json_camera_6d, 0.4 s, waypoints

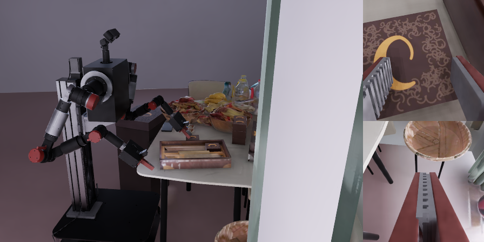R -144 220 1568, 79 61 13, -8 31 -95, 0. L 48 89 2094, 63 77 12, -21 32 -92, 42. Camera 870, 0 -94 -34
{"right": {"position": [-0.144, 0.220, 1.568], "rotation": [0.614, -0.735, -0.288, -0.078, 0.307, -0.949], "gripper": 0.000}, "left": {"position": [0.048, 0.089, 2.094], "rotation": [0.746, -0.557, -0.365, -0.213, 0.320, -0.923], "gripper": 0.042}}

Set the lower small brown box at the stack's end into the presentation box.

{"right": {"position": [-0.144, 0.220, 1.569], "rotation": [0.614, -0.735, -0.288, -0.078, 0.307, -0.949], "gripper": 0.000}, "left": {"position": [0.073, 0.064, 2.084], "rotation": [0.842, -0.371, -0.393, -0.357, 0.164, -0.920], "gripper": 0.042}}
